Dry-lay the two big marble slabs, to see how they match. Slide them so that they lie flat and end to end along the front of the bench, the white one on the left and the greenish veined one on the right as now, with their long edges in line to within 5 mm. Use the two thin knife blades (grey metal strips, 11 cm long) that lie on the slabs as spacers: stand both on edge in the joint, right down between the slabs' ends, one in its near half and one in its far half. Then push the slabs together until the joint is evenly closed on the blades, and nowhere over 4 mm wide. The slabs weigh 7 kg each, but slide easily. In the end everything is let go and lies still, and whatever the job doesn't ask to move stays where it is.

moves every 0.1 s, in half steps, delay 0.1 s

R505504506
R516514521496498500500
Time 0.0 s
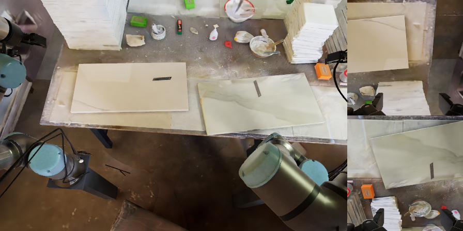C565 R653671387501589546400498506087 L373668405501589547400498506088

R533532545490496503500
R547556574482494504500
R561584607476492504500
R568620638470490505500
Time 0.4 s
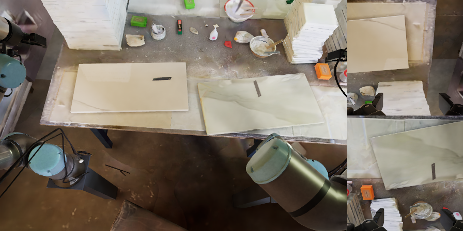C565 R656674391499590543400497505087 L373668405501589547400498506088

R566658664466488503500
R556698683464486502500
R538664647472488499500
R521690651470488497500
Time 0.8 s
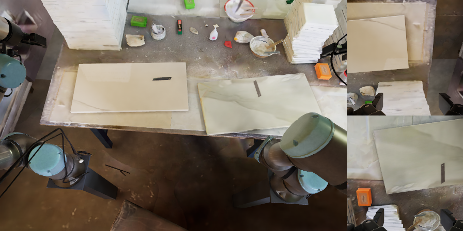C565 R665695412495596528400495500087 L373668405501589547400498506088

R503716652469486495500
R498676619476490496500
R484704622473488495500
R469722618473488495500
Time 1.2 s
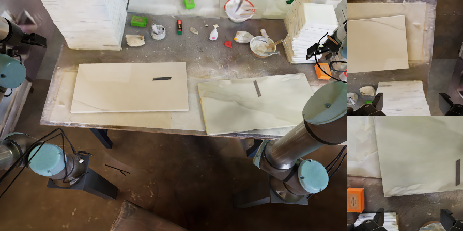C565 R666717428496599517400496496087 L373668405501589547400498506088

R473678591479490494500
R462692586477490494500
R457688573479490492500
R454678563481490492500
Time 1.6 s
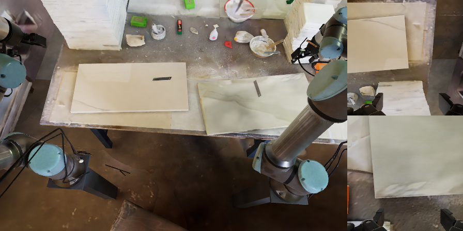C565 R663738439497600508400498492087 L373668405501589547400498506088

R460646548485492493500
R471600531489494495500
R482560518494496497500
R491530511
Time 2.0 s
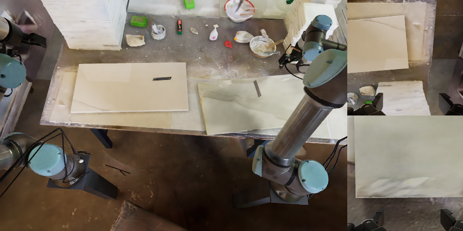C565 R658757445500600500401500489087 L373668405501589547400498506088

R497514506
R498506504
hold
hold
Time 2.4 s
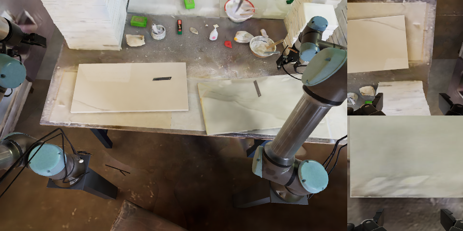C565 R658759445500600500401500488087 L373668405501589547400498506088

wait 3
L509500505
L534504521498500496500
L575508545493500493500
L625516570489500489500
L686526592484500483500
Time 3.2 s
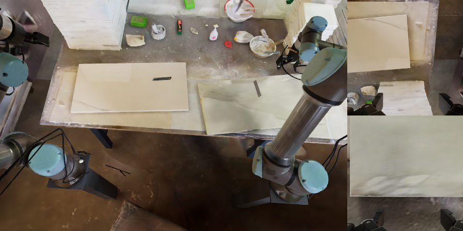C565 R658759446500600500401500488087 L377669407502589546400499506088

L747540604478498482500
L709536582483498486500
L757552577478498484500
L694540551483498490500
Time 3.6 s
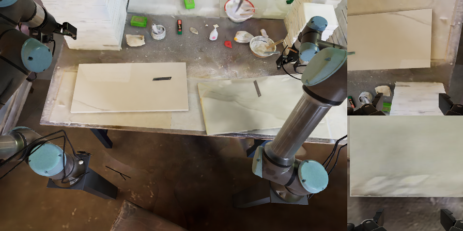C565 R658759446500600500401500488087 L401672418508592539400506505088

L754562546479498488500
L698550529483498492500
L769576516479498492500
L712562507483498494500
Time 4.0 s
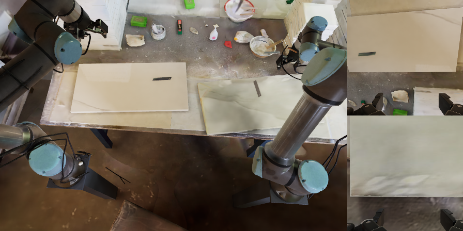C565 R658759446500600500401500488087 L428679424512594531401511504088

L786592484477496494500
L723574482482496498500
L792610449478496498500
L727588454482496500500
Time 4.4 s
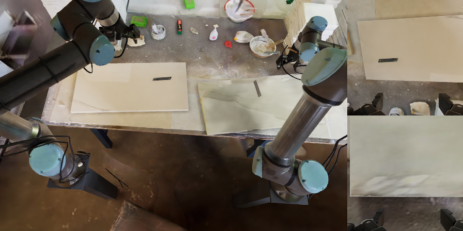C565 R658759446500600500401500488087 L457688424514596524401514501088

L789624411478494502500
L722600424484496502500
L775636379480494504500
L709608399484496504500
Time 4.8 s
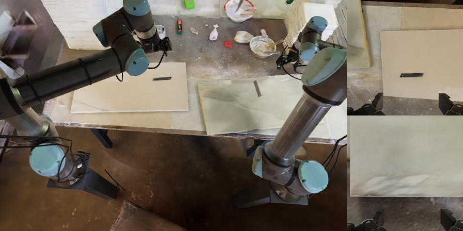C565 R658759446500600500401500488087 L492702415513598515401513498088

L752646349480494506500
L689614377486494505500
L722650330485494510500
L665616363489494507500
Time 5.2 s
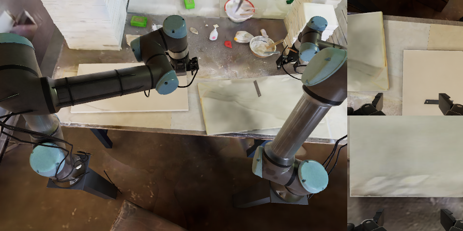C565 R658759446500600500401500488087 L519717399510599509401511495088

L687648319487494509500
L639614358491496507500
L651640322489494509500
L611606363493496509500
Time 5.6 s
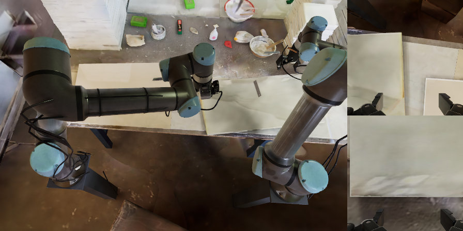C565 R658759446500600500401500488087 L539733380507600504401507492088

L617626336493494511500
L609632325493494511500
L600628327495494511500
L578608354495496509500
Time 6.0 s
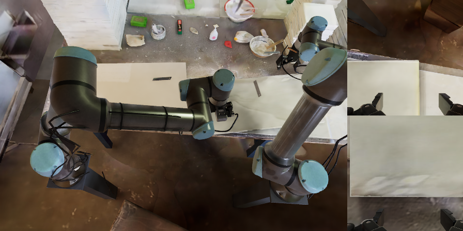C565 R658759446500600500401500488087 L551746364503600501401503490088

L550574399497498506500
L530546439
L515524468
L508512483
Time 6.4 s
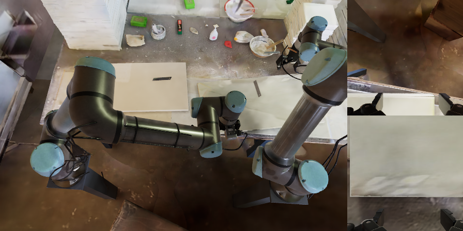C565 R658759446500600500401500488087 L558756350500600500401500488088

L505506491
L504504496
L502504498
hold
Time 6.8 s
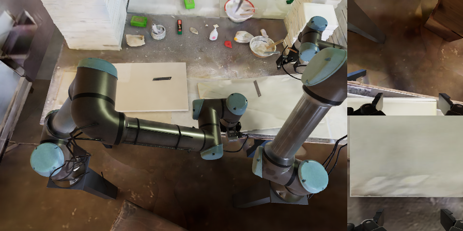C565 R658759446500600500401500488087 L559757348500600500401500488088

hold
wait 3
R500506498500500500469 L498508502500500500469
R500514496500500500469 L499518506500500500469
R499520494500500500460 L497526510500500500460
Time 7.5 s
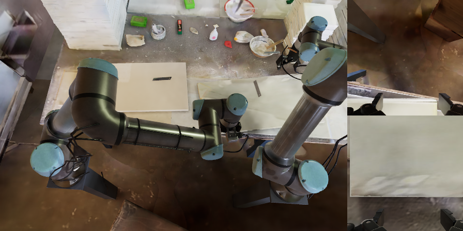C565 R658759446500600500401500488087 L559757348500600500401500488088

R501526494500500500460 L497534512500500500460
R501532494500500502460 L497536514500500500460
R501534494500500502460 L497536512500500500460
R501536494500500502460 L497536510500500500460
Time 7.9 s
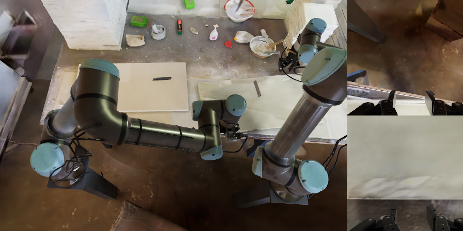C565 R658762445500600500401500488047 L559761349500600500401500489048

R500536496500500500460 L497536508500500500460
R501528492500500500462 L495528511500500500460
R501520488500500500476 L495520515500500500473
R506514481500504500487 L490512519500502500485
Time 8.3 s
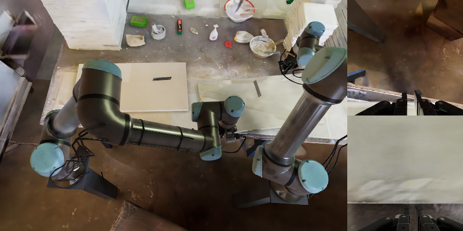C565 R658765444500600500401500488010 L559765350500600500401500489012

R514508477500508500492 L484508524500506500491
R518504474500512500500 L479504528500510500500
R523502470498514500500 L475502533500514500500
R523502468498516500500 L473498535502514500500
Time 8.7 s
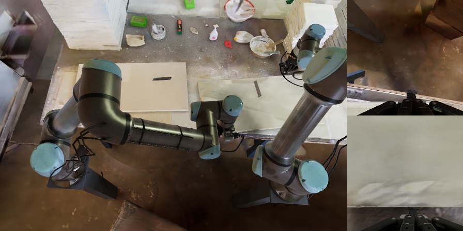C565 R659766442500600501400500491000 L558767352500600499400500492001

R523502468498516500500 L475496535502516500500
R523502468500516500500 L475496535502516500500
R523502466500516500500 L475496537502516500500
R523502466500516500500 L475496537500516500500
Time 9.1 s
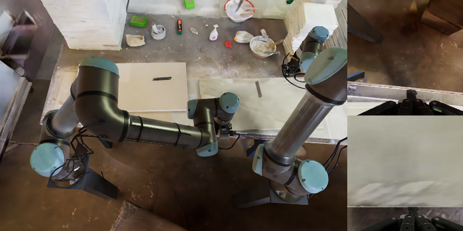C565 R662766439500600500400500497000 L555767355500600499400500498001

R523502466500516500500 L476496539500514500500
R519502470500514500500 L479496534500512500500
R514502477498510500500 L483496528500510500500
R509500487498508500500 L488494517500506500500
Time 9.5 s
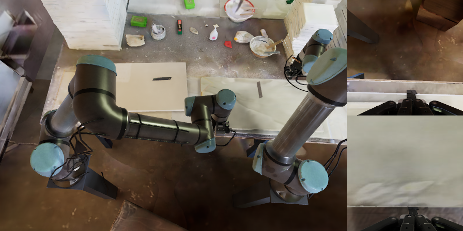C565 R665766435500600501400500504000 L552767359500600499400500505001

R506498495 L493492509
R504490500 L494486503502502500524
R502480502 L496480500502500500525
R500472502 L496476500502500500540
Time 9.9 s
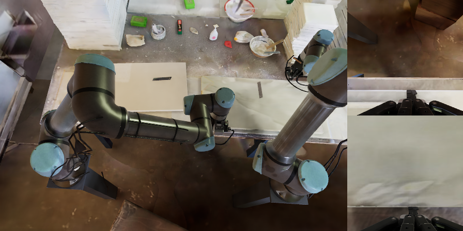C565 R665766434500600500400500506000 L552766360500600499400500506001

R500464500 L496472500502500500540
R496462498 L494470501500500500540
R493462495 L492470501500500500536
R491464491 L490470503500500500535
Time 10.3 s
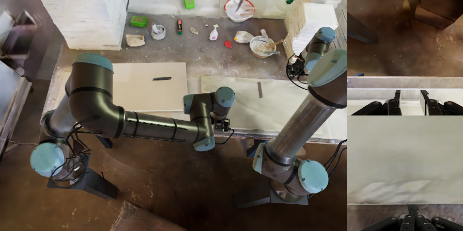C565 R665762434500600500400500506000 L551763360499600500400499506041

R487464487 L488470505500500498530
R485466485 L486470505500500498532
R482466484 L485472508500500500521
R482468482 L485472508500500500521
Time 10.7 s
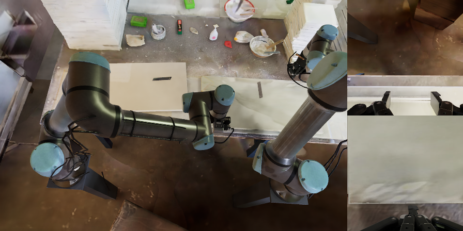C565 R664758433500600500400500506000 L550761360500600500400500506068

R482468482 L485472508500500500518
R487476487 L486478505500500500512
R491484491 L490484505500500500509
R493490495 L492490505
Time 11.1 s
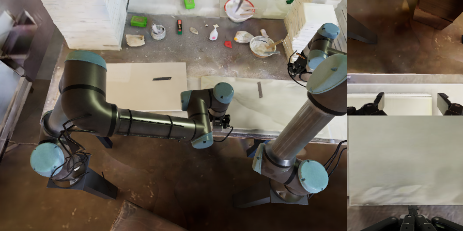C565 R662754431500600500400500506000 L549758360500600500400500506086

R496496496 L494494503
R498498498 L496494502
L496496502
L498496502
L498496502
L498496502
L498496502
L498496502
L498496502
L498496502
hold
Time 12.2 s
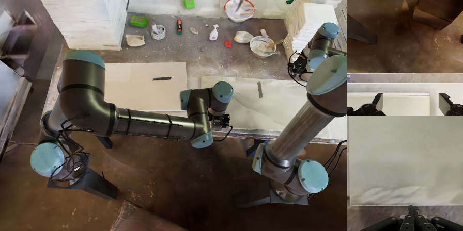C565 R662753430500600500400500506000 L548757361500600500400500506088

hold
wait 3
L495502513500498500500
L477502550500494500500
L446502608500486500500
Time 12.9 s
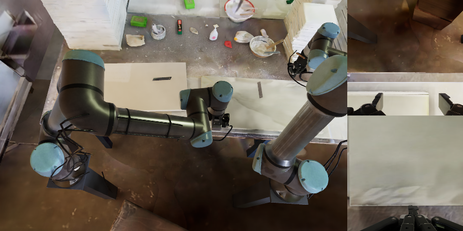C565 R662753430500600500400500506000 L547757362500600500400500506088

L407502676500478500500
L357502739500468500500
L375502701500474500500
L330502736500468500500
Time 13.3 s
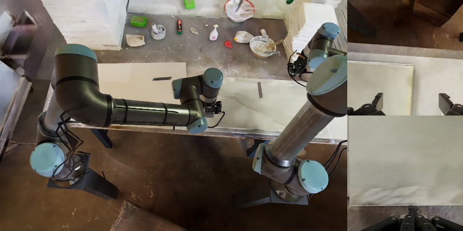C565 R662753430500600500400500506000 L538757380499600500400499498088

L368502674500476500500
L312502713500468500500
L351502661500474498500
L285502702500466498500
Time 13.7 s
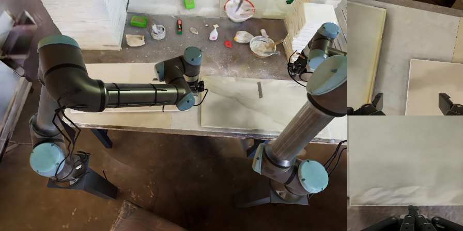C565 R662753430500600500400500506000 L516757408499600499401499484088

L330502653500474498500
L257504685500464500500
L309502639500472500500
L235504663500464500500
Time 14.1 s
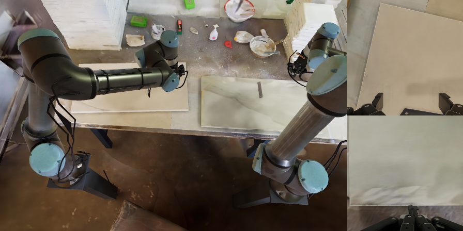C565 R662753430500600500400500506000 L496758426500600499404500473088

L293502619502472500500
L222504632502464500500
L282502596502472500500
L216504600500464500500
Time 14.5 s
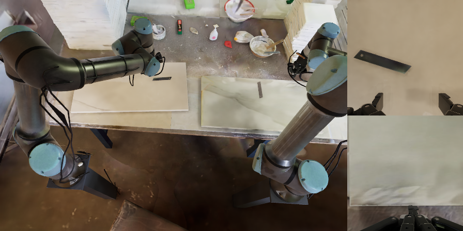C565 R662753430500600500400500506000 L467758443500600499408500461088

L280504572500472500500
L221504567500466500500
L287504545500474500500
L238504538500468500500
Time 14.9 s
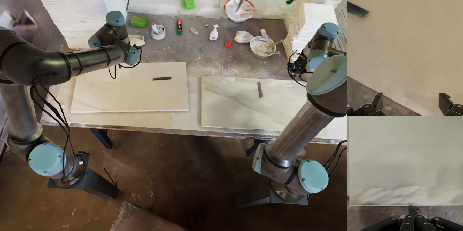C565 R662753430500600500400500506000 L437759453500600499414500449088

L211504522500464500500
L264504513500470500500
L255504498500468500500
L269504484500470500500
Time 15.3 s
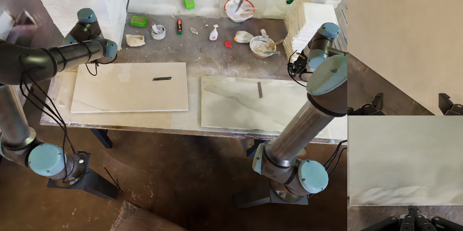C565 R662753430500600500400500506000 L405759457500600499422500438088

L289504478500474500500
L331504478500478500500
L386502483500486500500
L433502489502492500500
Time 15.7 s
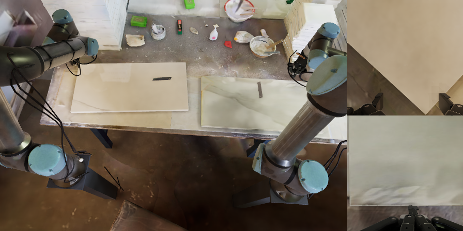C565 R662753430500600500400500506000 L380760455500600499429499429088

L465500493
L484500498
L494500501
hold
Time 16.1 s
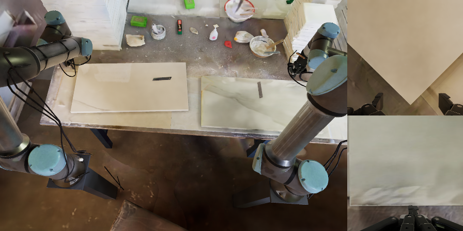C565 R662753430500600500400500506000 L374760454500600500431500428088

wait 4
R485500514502498500500
R447498553504498504500
R382496608507496507500
R297496669512496515500
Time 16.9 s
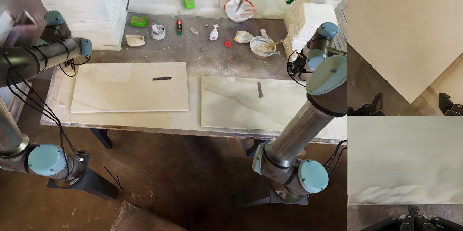C565 R660753432500600500400500506000 L374760454500600500431500428088

R317496646509496513500
R242498672510496519500
R295500627505496514500
R209504643506496520500
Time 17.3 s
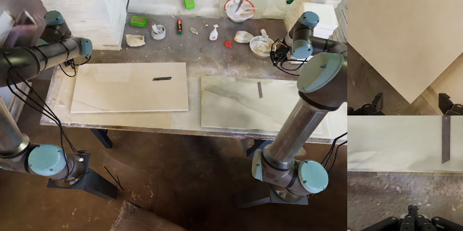C565 R633753454493600505400493504000 L374760454500600500431500428088

R267504605504496516500
R169508613502494522500
R238508578502496518500
R300508554499496514500
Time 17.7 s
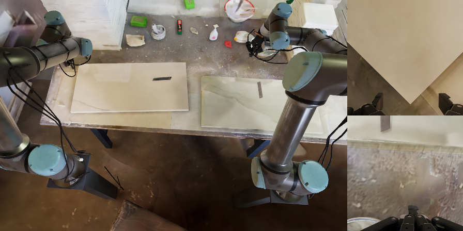C565 R606753466486599507401486502000 L374760454500600500431500428088

R221512545498494518500
R280510530497496514500
R174516520496494520500
R240514509495494515500
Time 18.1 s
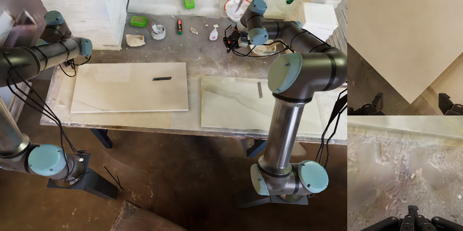C565 R576754473480598506402479500000 L374760454500600500431500428088

R169518486494494519500
R247516481493494515500
R209518458492494517500
R283516463493496513500
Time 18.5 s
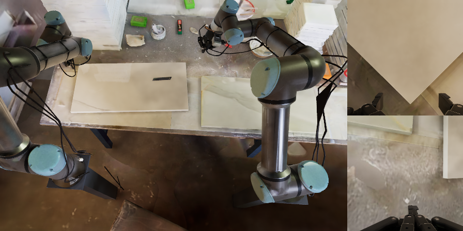C565 R541755473472596504404472499000 L374760454500600500431500428088

R276516450493496513500
R316514452493496511500
R366512463495496507500
R413508474496498504500
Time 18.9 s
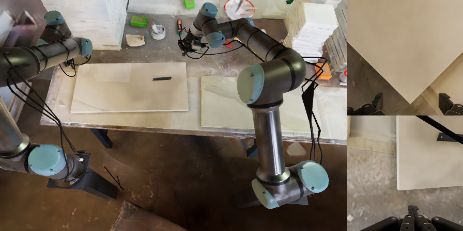C565 R512757467467594500406467498000 L374760454500600500431500428088

R452506485
R475504490
R487504495
R492504497
